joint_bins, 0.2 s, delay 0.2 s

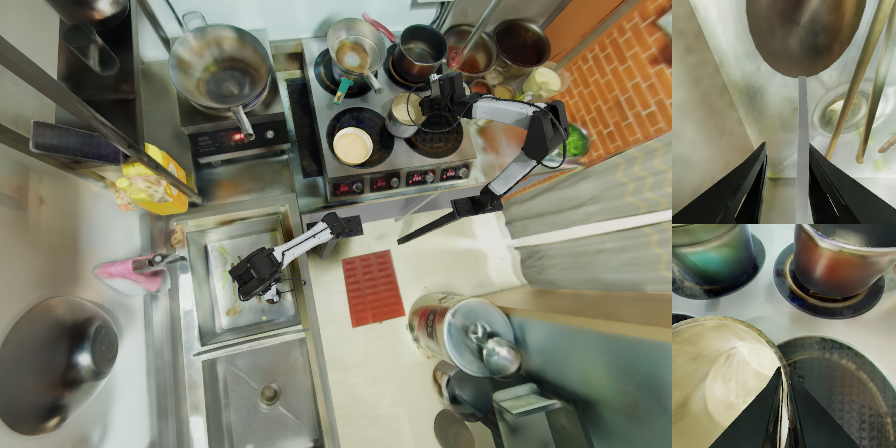R joints 24 102 64 -11 10 11, 435 -135 442, 66 11 -74, 17 -99 0, 8. L joints 114 162 73 -7 9 -65, -106 597 66, 17 -2 -98, 1 100 -2, 39. Camera -185 423 1288, 21 -13 -97, -19 -98 9

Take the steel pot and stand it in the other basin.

128 128 128 128 128 128 0 122 109 108 133 128 136 116
